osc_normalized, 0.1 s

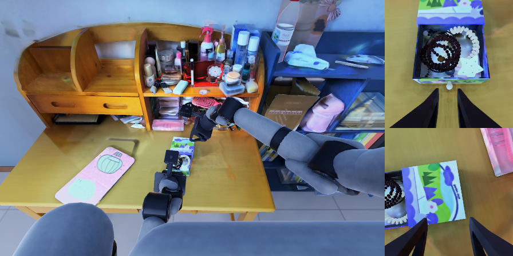R 577 55 92, 16 50 -85, 96 -26 2, 46. L 427 123 37, 74 -11 -67, -14 -99 1, 21. Base. Camera 63 62 655, 70 0 -71, 0 -100 0

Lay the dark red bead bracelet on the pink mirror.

[-0.006, -0.057, 0.042, 0.028, -0.002, -0.117, -0.06, 0.025, -0.005, 0.065, 0.016, 0.068, -0.047, -0.21, 0.000, 0.000, 0.002]
